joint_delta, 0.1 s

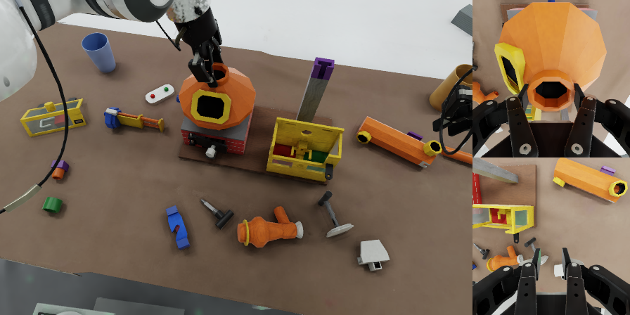R joints 5 -13 -3 -114 14 105 -1, 510 -322 300, 8 25 -96, 2 -97 -25, 31. L joints -7 17 -18 -87 -9 108 -108, 617 137 227, 0 -25 -97, 100 -1 0, 61. Camera 140 4 763, 45 8 -89, 19 -98 1

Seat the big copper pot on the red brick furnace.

R500500500500500500500501 L501502500497495508499460
